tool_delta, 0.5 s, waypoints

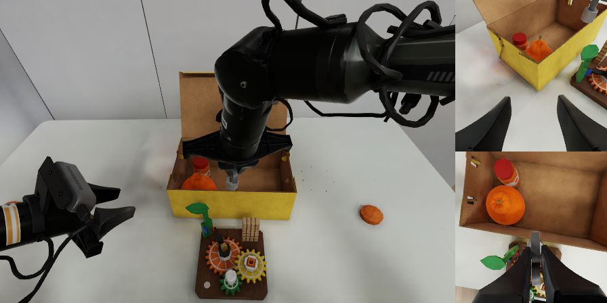R 4 314 296, -9 95 29, 99 6 13, 10. L -198 356 251, 62 51 59, 68 2 -74, 49. Camera 491, -1 68 73, 100 2 0

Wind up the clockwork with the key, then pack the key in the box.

R602481535501514532490 L456428466554493419520
